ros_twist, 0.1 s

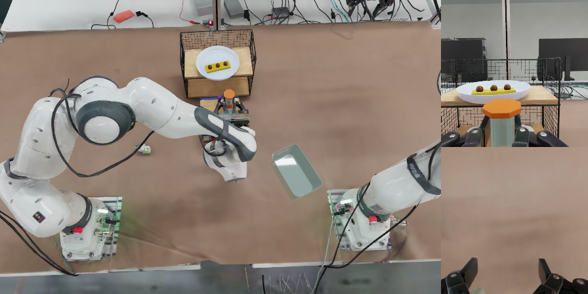R 577 -495 407, -5 -4 -100, -8 -100 5, 78. L 424 -34 169, 100 3 1, 3 -100 0, 27. Camera -185 17 1055, 40 -1 -91, -4 -100 -1

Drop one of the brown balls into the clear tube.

right_twist: {linear: {x: 0.001, y: 0.128, z: 0.001}, angular: {x: 0.05, y: -0.01, z: -0.41}}
right_gripper: {position: 0.071}
left_twist: {linear: {x: -0.012, y: 0.001, z: 0.073}, angular: {x: 0.18, y: 0.02, z: -0.10}}
left_gripper: {position: 0.000}
